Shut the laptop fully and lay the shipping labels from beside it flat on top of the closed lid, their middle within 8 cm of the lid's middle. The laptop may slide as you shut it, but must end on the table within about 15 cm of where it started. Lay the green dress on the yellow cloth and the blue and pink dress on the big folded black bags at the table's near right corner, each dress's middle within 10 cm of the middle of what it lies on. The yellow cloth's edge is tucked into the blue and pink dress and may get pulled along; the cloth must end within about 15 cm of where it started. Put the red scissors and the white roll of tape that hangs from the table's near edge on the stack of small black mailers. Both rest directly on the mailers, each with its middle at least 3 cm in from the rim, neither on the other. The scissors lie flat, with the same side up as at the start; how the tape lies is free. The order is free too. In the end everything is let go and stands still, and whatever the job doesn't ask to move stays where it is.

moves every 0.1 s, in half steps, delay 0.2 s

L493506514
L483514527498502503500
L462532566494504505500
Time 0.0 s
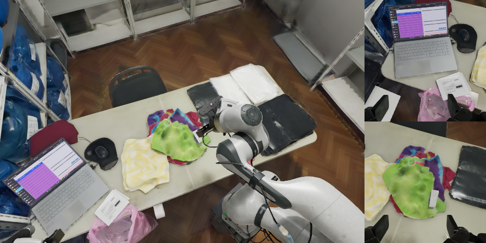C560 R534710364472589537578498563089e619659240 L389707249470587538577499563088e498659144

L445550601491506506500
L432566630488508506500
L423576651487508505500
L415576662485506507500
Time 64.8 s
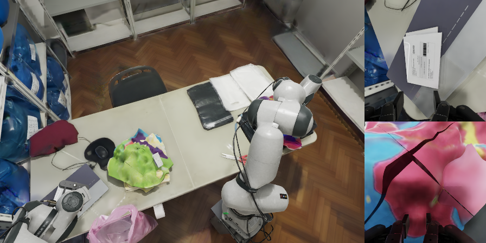C560 R671781422500600500575500566033e594659347 L364767282447585506584553490049e440634204

hold
hold
R497500498
R496500499
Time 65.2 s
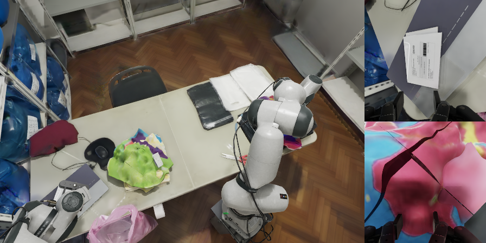C560 R671781421500600500575500566049e595659347 L364767282447585506584553490049e440634204

hold
hold
hold
hold
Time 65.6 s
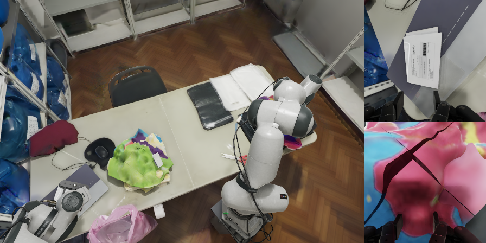C560 R670781421500600500575501566049e595659347 L364767282447585506584553490049e440634204

R501486498
R501472498
R501434498
R502400494
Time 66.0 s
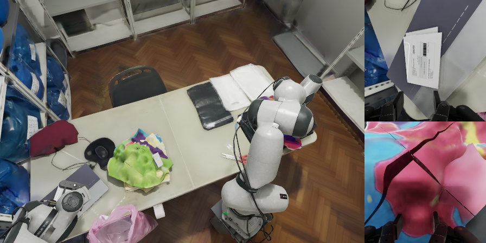C560 R670781422499600500575501566049e595659347 L364767282447585506584553490049e440634204

R488384482499498497500
R473384472498498496500
R433418446494488491500
R399454425492478487500
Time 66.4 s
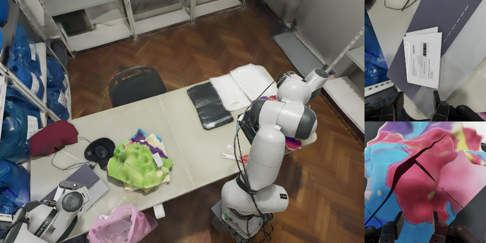C560 R671771422498600501574501567049e595656344 L364767282447585506584553490049e440634204

R361490402490470486500
R342510391493466485500
R334520385495464487505
R330522383498464489505
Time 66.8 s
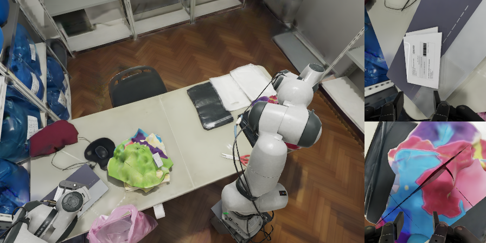C560 R659760415504600496565501576049e589645331 L364767282447585506584553490049e440634204

R330520383500462490506
R330516383502462489500
R334522388504462491500
R338526393505462493500
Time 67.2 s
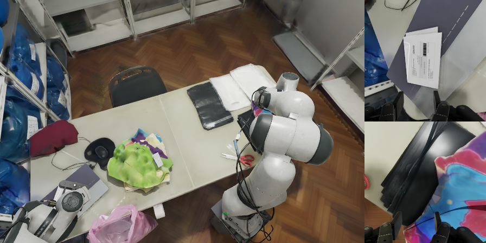C560 R639762401512599490551502586054e585636315 L364767282447585506584553490049e440634204

R351542395505466496500
R363558396505472496500
R383584395507482497500
R396606394507492500500
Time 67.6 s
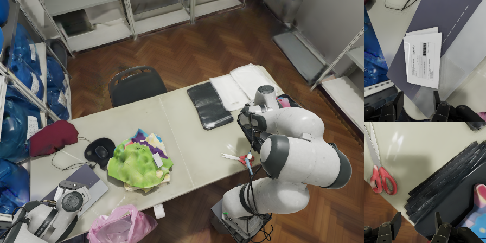C560 R615767384520597490531503595056e588632296 L364767282447585506584553490049e440634204

R412622398508498503500
R425628402508500503500
R444608423
R459588440
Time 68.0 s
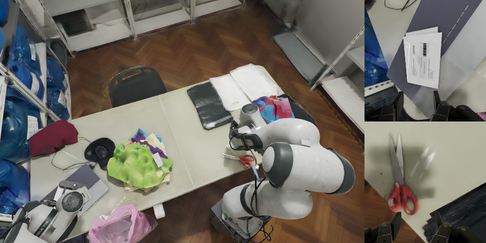C560 R601781369521597493526502597056e588632293 L364767282447585506584553490049e440634204

R475556466
R486532485
R491516496
R491510499
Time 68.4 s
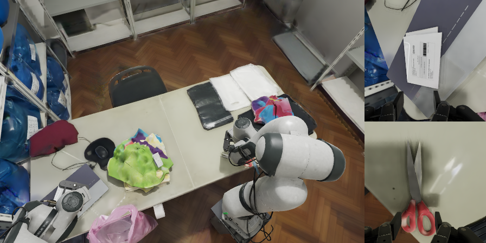C560 R596793360521597493525501597056e586632300 L364767282447585506584553490049e440634204

R493508500
R493508500
R492508497
R495506494
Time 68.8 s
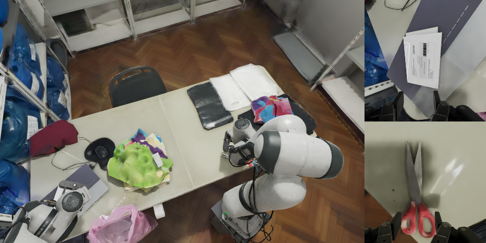C560 R596794360521598494526500597056e585632302 L364767282447585506584553490049e440634204

R496504495
hold
hold
hold
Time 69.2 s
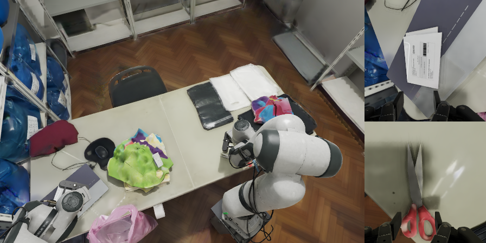C560 R595795360521598495526500597056e585633303 L364767282447585506584553490049e440634204

hold
R497504501
R496512499
R488526499498500499491
R482540497498500499491
R484544499497500498491
R487544501
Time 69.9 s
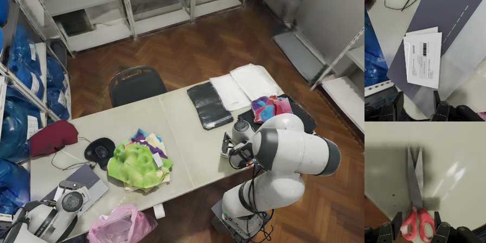C560 R594796359520598495526499596050e584633305 L364767282447585506584553490049e440634204

R497538505
R502530511
R504526512
R505522513
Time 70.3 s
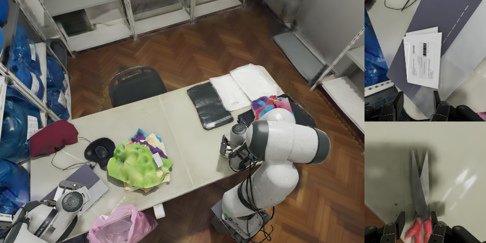C560 R592802358519598494527500596045e581635312 L364767282447585506584553490049e440634204

R505518513
R505514513
R505508513
R504504512
